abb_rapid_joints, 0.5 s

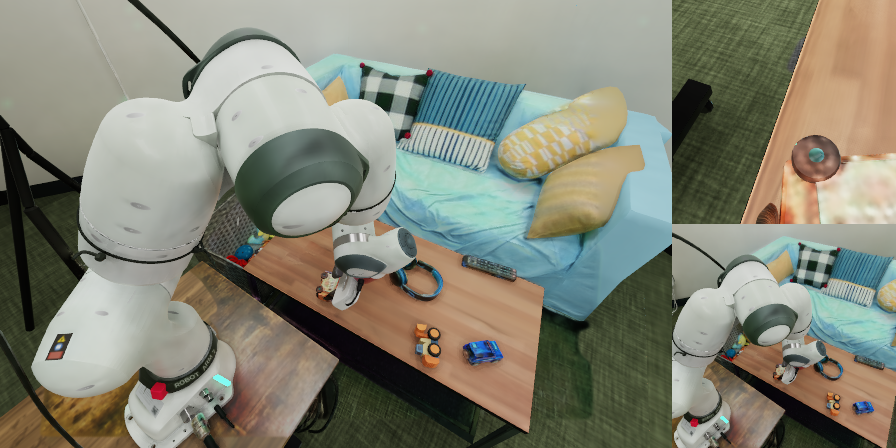R joints -53 33 26 -139 20 146 -110, 365 -82 55, -14 54 -83, 95 30 3, 84. Camera 3 -359 820, 56 40 -73, 58 -82 0
MoveAbsJ [-53.2,32.8,26.5,-138.8,19.8,145.5,-109.7], vmax, fine, tool0;
g_MoveTo 84.1;

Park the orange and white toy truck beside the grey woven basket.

MoveAbsJ [-54.3,27.1,27.3,-141.2,20.4,141.5,-109.0], vmax, fine, tool0;
g_MoveTo 43.4;
